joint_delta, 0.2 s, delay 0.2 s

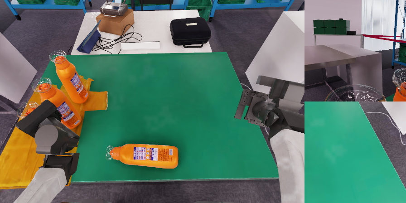R joints -19 73 71 -41 0 -1, 321 -357 205, 69 -23 -69, -31 -95 1, 74. L joints -2 60 27 50 -59 14, 290 393 251, 52 84 15, 85 -53 1, 51. Camera 11 -16 727, 58 2 -81, 2 -100 -1

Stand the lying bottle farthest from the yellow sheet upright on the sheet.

R500500500500500500499 L500509488492501500460
